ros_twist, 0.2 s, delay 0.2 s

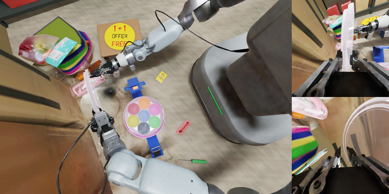R 580 -378 231, 100 9 0, -9 92 37, 19. L 592 -180 317, 21 -85 -49, -96 -7 -29, 15. Camera 418 -16 937, -8 -19 -98, -92 39 0

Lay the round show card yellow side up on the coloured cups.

right_twist: {linear: {x: -0.083, y: -0.161, z: -0.031}, angular: {x: 0.47, y: 0.79, z: -0.51}}
right_gripper: {position: 0.014}
left_twist: {linear: {x: -0.088, y: 0.170, z: -0.002}, angular: {x: 0.03, y: -0.51, z: 0.04}}
left_gripper: {position: 0.000}
